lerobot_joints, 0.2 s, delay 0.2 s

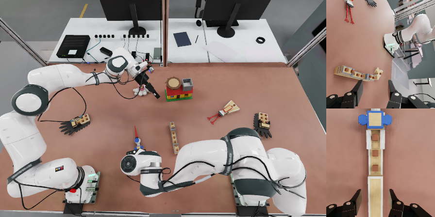R joints 73 38 14 -97 -13 134 77, 55 145 70, 2 0 -100, 26 -96 0, 51. L joints 19 51 -64 -92 -18 110 31, 452 45 301, -60 -66 -46, -52 -11 85, 46. Camera 1 -1 1046, 44 1 -90, 1 -100 -1
{"right_j1.pos": 73.1, "right_j2.pos": 38.2, "right_j3.pos": 13.7, "right_j4.pos": -96.9, "right_j5.pos": -12.6, "right_j6.pos": 133.6, "right_j7.pos": 77.3, "right_grip.pos": 58, "left_j1.pos": 19.3, "left_j2.pos": 51.1, "left_j3.pos": -64.0, "left_j4.pos": -92.0, "left_j5.pos": -18.0, "left_j6.pos": 110.0, "left_j7.pos": 31.0, "left_grip.pos": 52}

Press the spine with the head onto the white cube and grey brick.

{"right_j1.pos": 73.2, "right_j2.pos": 39.3, "right_j3.pos": 13.4, "right_j4.pos": -96.4, "right_j5.pos": -12.8, "right_j6.pos": 134.4, "right_j7.pos": 77.4, "right_grip.pos": 59, "left_j1.pos": 19.3, "left_j2.pos": 51.1, "left_j3.pos": -64.0, "left_j4.pos": -92.0, "left_j5.pos": -18.0, "left_j6.pos": 110.0, "left_j7.pos": 30.9, "left_grip.pos": 53}
